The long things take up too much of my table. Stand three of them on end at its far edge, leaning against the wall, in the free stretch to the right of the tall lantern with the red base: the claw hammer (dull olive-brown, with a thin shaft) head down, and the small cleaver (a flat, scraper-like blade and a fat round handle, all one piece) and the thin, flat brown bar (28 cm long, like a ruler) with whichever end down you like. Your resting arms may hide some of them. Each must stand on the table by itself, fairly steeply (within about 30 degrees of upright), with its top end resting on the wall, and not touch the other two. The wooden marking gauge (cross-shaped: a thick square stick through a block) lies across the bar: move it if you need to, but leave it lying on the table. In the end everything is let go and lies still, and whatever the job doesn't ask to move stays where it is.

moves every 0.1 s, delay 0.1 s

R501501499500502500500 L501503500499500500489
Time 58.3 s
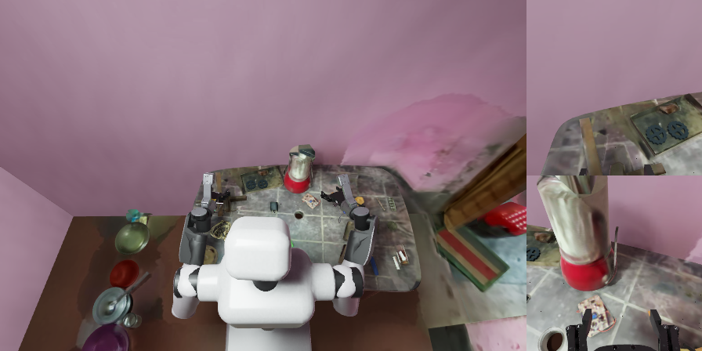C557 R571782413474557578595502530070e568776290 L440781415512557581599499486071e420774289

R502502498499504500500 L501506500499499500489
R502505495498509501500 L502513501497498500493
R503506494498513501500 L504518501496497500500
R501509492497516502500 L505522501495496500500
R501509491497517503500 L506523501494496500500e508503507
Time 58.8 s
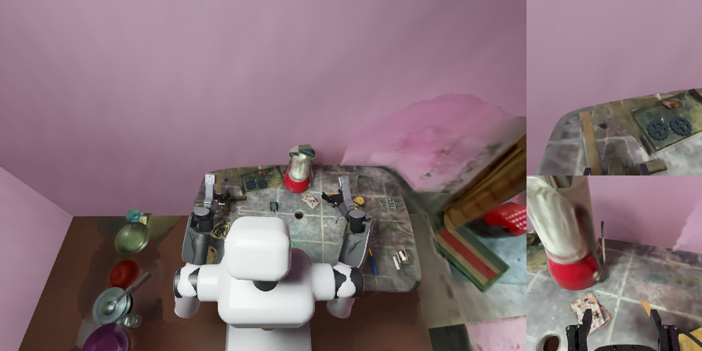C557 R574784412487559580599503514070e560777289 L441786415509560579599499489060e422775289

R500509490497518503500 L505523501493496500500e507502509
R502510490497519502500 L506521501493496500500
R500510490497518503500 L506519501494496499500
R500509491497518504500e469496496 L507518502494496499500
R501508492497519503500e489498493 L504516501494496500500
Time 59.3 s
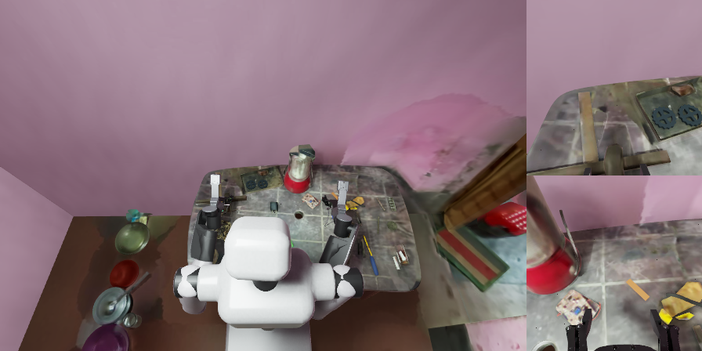C557 R576789407511563576598506480070e540778288 L443797415503569572600499497060e428777293

R502510490497518501500 L505514501494496500500e509501511
R504512487495515501500 L503512501494495500500e507501512
R505512485495512502500 L504511501494496500500
R510512483494508502500 L504509502494496499500
R512514481493505502500 L504508501494496499500
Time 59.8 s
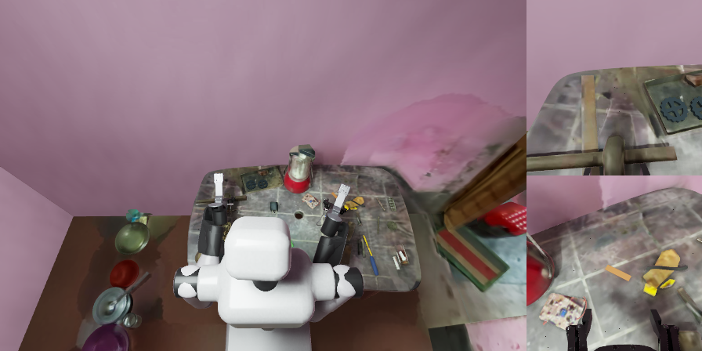C557 R579795400529570565588507453070e540777285 L444804415497577563600499506060e434777299

R517512479492502503500 L502505502495497500500
R519512477491500503500e568502485 L501503501495498500500e492498513
R525512474489498500500e575498484 L500502501497498501500
R524513473489497500500e567493485 L499501501498499501500
R524511475489497500500e556490489
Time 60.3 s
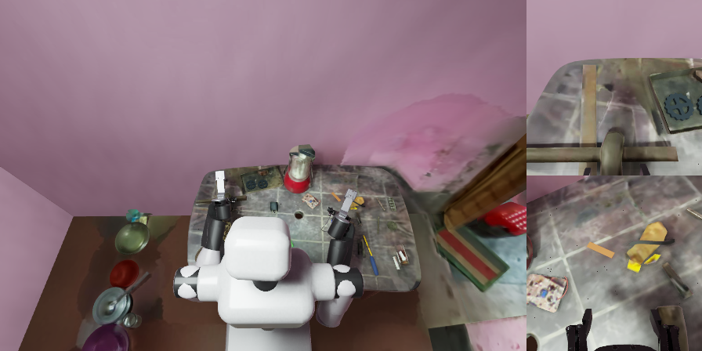C557 R584801391524579556587508451070e554777282 L445806415494581558599500510060e432777304

R523509479490499500500
R518508483491499501500 Le483497503
R516508485491499502500e535488498 Le478496504
R516507486491499501500e535487500 L496499501
R515506488491499500500
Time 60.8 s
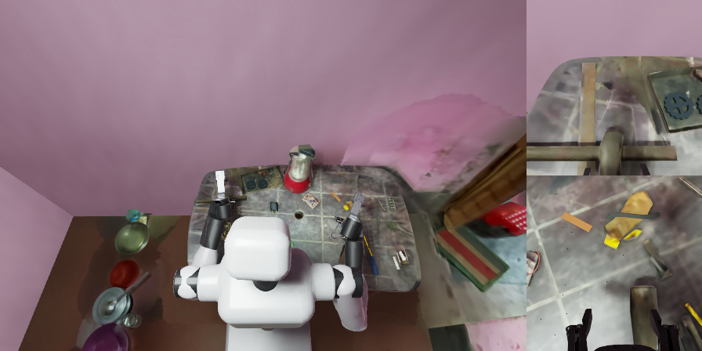C557 R591805381518589543588505453070e575772278 L445806415494582557599499511060e428776305

R510504492495499500500
R512504491494498498500 Le483496503
R506505492493498501500 Le479495504
R509503494494499500500e537471505 L497500501
R508503494494499500500
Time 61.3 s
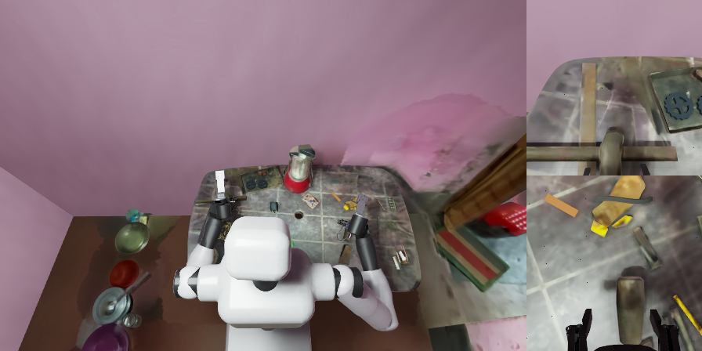C557 R594807378514593534589503454070e595760278 L445806415494582557599499511060e423774307

R506503493493498501500
R505502496494499501500e525474509 Le486495503
R506501497495499500500e525473511 Le483494504
R505503496494498500500 L497499500
R505502496495499500500
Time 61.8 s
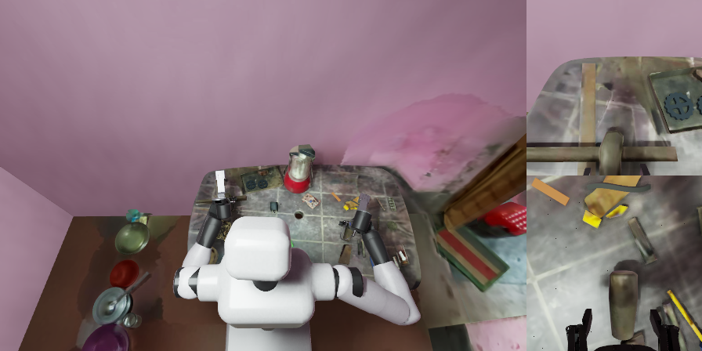C557 R595809375510597523590501456070e607748282 L445806416494582557599500510060e418773308

R503500499497499500500e516477509
Re514480507 Le491496502
R504501498 Le491496502
R501502498
hold
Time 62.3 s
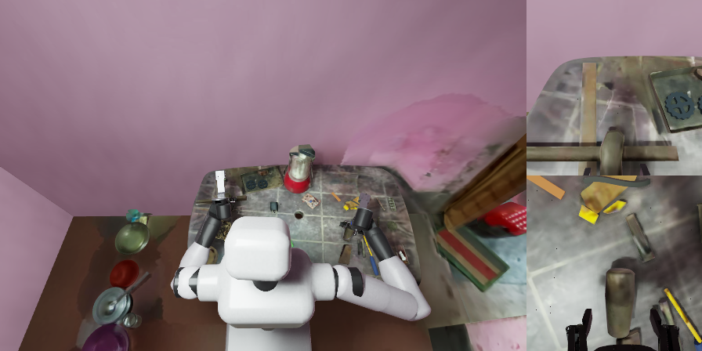C557 R596808374510597521590500457070e612742284 L445806415494582557599500511060e416772309

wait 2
R501504500499500500491 L500503500
R501507501499500500491 L500507500
R501510502500500500494e508486506 L498513499
R500513502e510482507 L496517498
R504514500 L496517498e487495498
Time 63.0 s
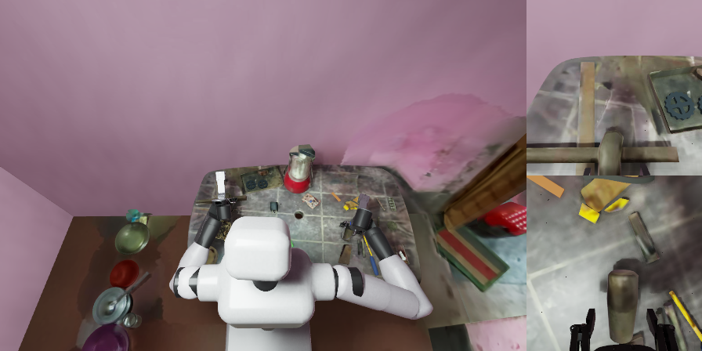C557 R596812375509597521590501457062e613740286 L445809416495582557599499510060e414771308

R502513500 L497515498e487494499
R500507502e505490506 L498509499
R499506501e507487507 L499508499500501501500
R502505501 L499508500
R501505501 L498508499
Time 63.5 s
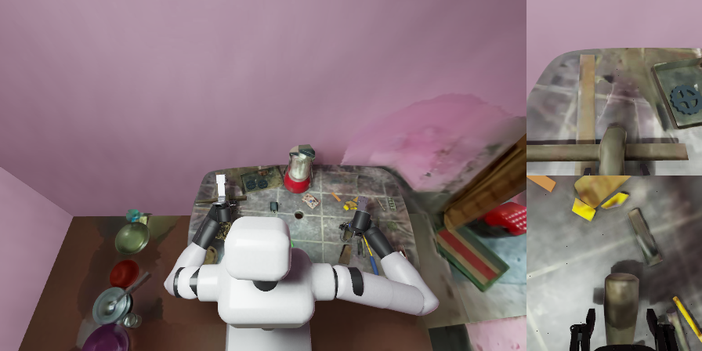C557 R596817375510598520590500457062e616736288 L445814415495582557600499510060e411770308

R500505502 L498507499
R500506502e503495505 L498507499
R499504501e504492505 L498506499500501500500
R502502501 L498506499e494497499
R500502501 L497506499
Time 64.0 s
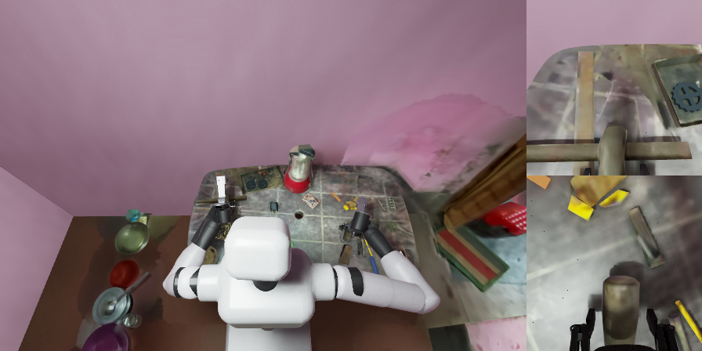C557 R597820375510597520590500457062e616735289 L444816415495582558600499509060e410770308

R500502501 L498505499
R500501502 L499503500
R500501502500500500460e502496503 L499502500500500501460
R499500501500500500460e502495503 L499501500500501501460
R500499501500500500460 L499500501500500501460
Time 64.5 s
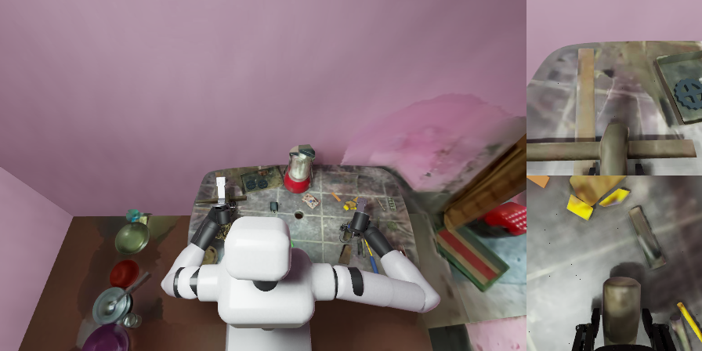C557 R597821375510598520590500457047e616734290 L444818415495582557600499509041e409769308

R500499501500500500460 L499500501500500500468
R500499501500500500460 L499500501500500500468
R500499501500500500460 L500500501500500500468
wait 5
R500494503502500500490 L500496499
R499489504503499501490 L500493499
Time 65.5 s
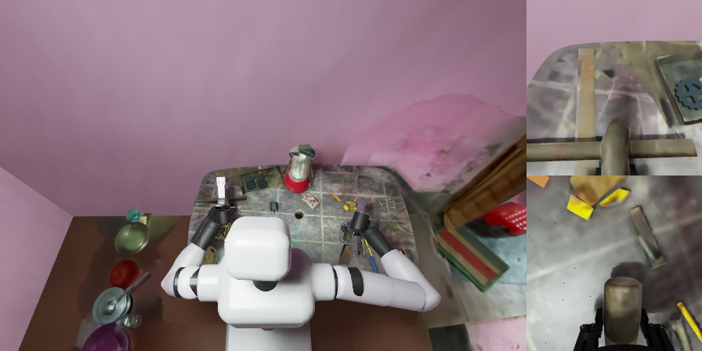C557 R597820375510597520590500457043e617732290 L444818415495582557600500509033e409769308

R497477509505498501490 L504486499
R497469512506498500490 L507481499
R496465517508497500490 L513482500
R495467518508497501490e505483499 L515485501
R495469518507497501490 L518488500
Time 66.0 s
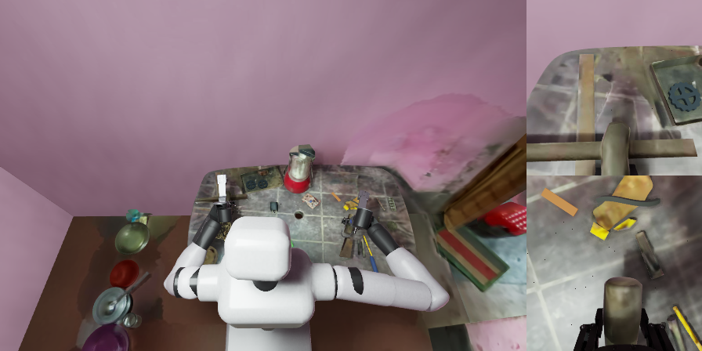C557 R596808381508595530592505460043e619727289 L446812414494582557600501509033e411770308

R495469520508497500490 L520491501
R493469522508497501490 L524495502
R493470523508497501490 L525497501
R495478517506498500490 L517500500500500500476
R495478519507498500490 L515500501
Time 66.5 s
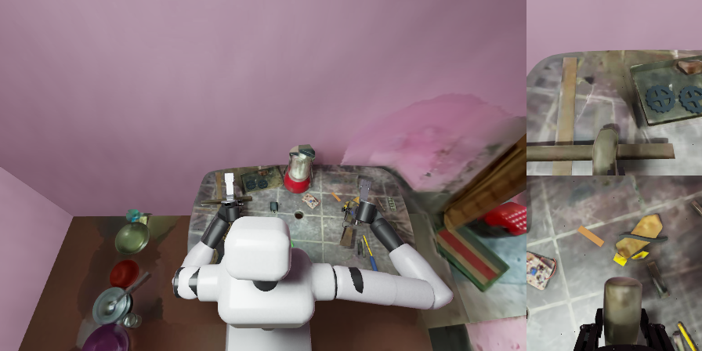C557 R594794391506591541593510465043e620723290 L455809414495582557600500509002e418772311

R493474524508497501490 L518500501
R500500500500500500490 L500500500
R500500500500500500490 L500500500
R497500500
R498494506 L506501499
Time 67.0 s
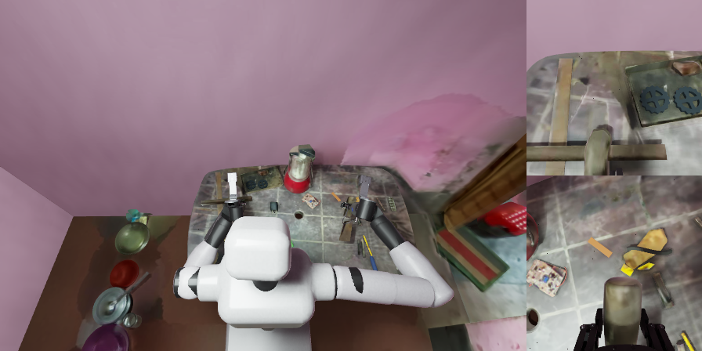C557 R592789395505589546594512467043e621722291 L459809414495582557600500509000e420773312

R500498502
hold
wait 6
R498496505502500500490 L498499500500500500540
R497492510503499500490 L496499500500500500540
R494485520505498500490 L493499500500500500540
